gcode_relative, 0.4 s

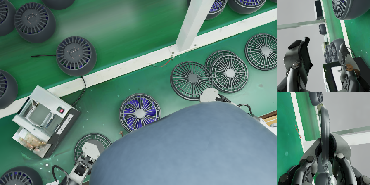R 241 -215 132, 83 56 0, 12 -18 98, 12. L 219 129 145, 58 -79 -20, -11 17 -98, 48. Camera 182 15 1024, 15 -6 -99, -38 -93 0

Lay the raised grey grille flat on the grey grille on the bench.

T1 G91 G1 X1.9 Y7.8 Z0.5 A2.4 B-2.4 C9.5 S0.0
T2 G91 G1 X7.1 Y-55.4 Z4.7 A-0.3 B-0.5 C0.0 S49.5
